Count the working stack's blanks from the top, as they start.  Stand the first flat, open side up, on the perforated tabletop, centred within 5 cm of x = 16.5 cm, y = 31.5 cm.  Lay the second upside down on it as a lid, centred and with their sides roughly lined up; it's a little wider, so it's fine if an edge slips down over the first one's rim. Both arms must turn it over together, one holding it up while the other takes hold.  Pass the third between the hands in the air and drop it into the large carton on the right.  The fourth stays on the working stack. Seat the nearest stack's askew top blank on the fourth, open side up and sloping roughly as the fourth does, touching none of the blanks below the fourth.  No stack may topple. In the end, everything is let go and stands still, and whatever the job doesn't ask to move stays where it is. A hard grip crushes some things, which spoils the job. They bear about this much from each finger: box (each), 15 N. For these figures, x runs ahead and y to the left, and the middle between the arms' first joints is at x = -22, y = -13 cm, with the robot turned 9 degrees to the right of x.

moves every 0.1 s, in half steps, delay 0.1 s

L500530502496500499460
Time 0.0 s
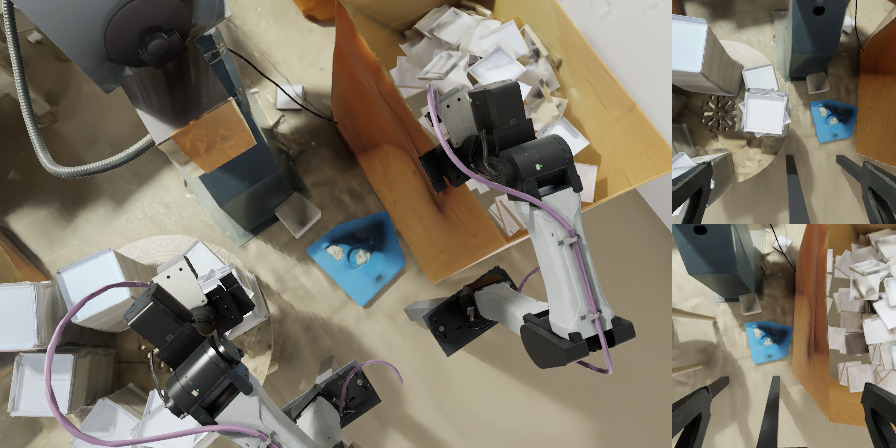C579 R545692315479589541585496552090 L449691258471586541584502555089

L499560506490500499460
L499584506486500500460
L499554508492500503466
L493548509495498505476
L490552511495498507492
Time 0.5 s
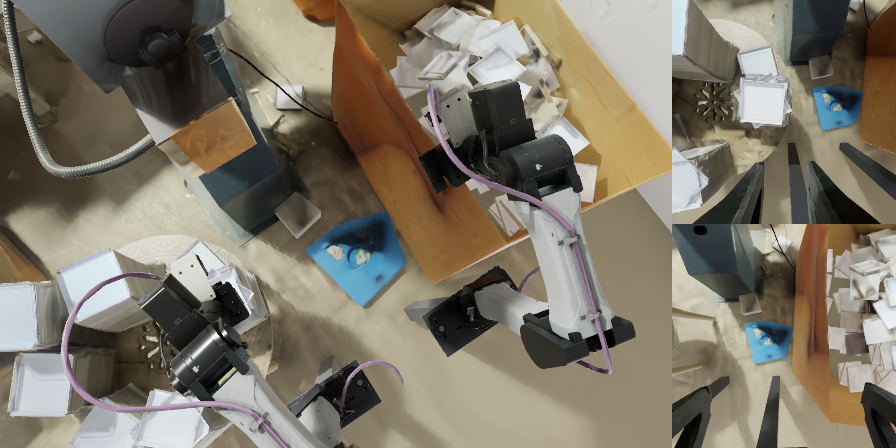C579 R545692315479589541585496552090 L449704259474590534584504554021

L495574509491498505500
L495552507494498503500
L490550511493498505500
L488558514493498505500
L494584513488498502500
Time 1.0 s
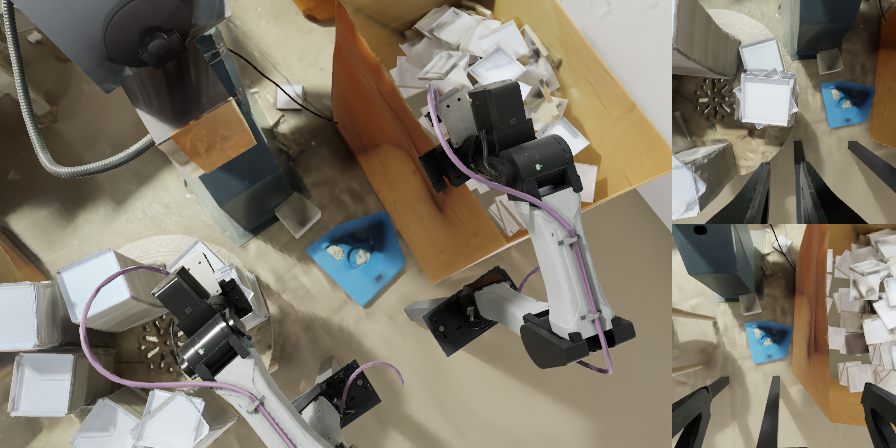C579 R545692315479589541585496552090 L448716260473592529584508553017

L495562507490498501500
L493558509492498503500
L490560513491498505500
L494582511488498502500
L497564508490498503500
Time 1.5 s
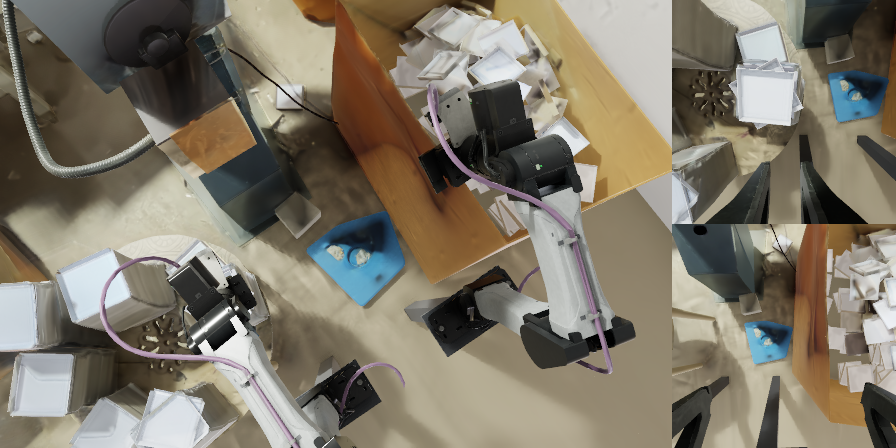C579 R545692315479589541585496552090 L448730261473594522584512552017

L493560507492498503500
L490562511491498505500
L492582511488498502500
L497564506488498502500
L497562506490498503500
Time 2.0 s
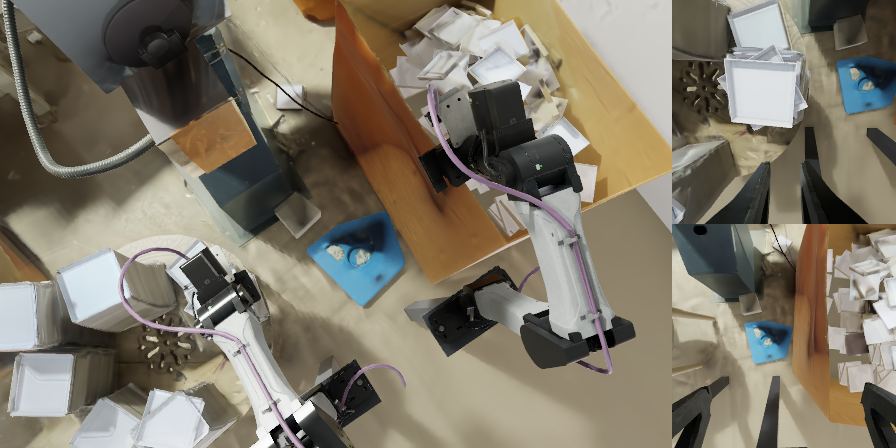C579 R545692315479589541585496552090 L448746263474595514585516551017

L493564509491498505500
L495584507488498502500
L500564502488498502500
L497562506490498503500
L495564509489498505500
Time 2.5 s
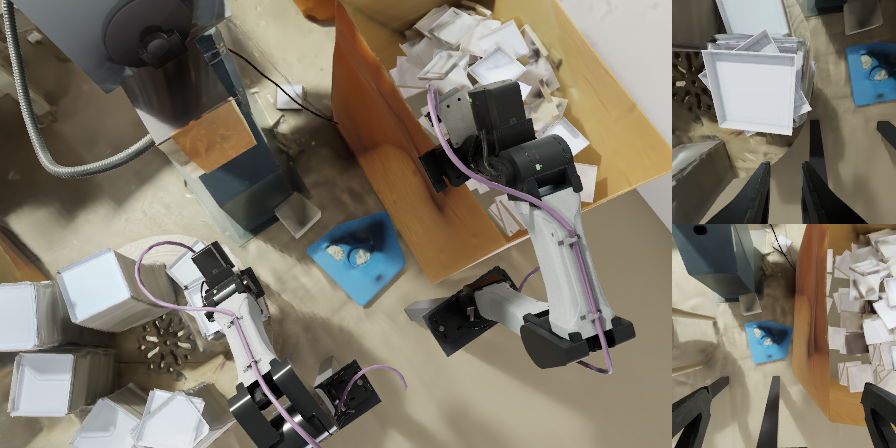C579 R545692315479589541585496552090 L447759264474596507585519549017

L495580505486498502500
L500564500488498502500
L498550500490498503500
L498542502492498503500
L500544500492498503500
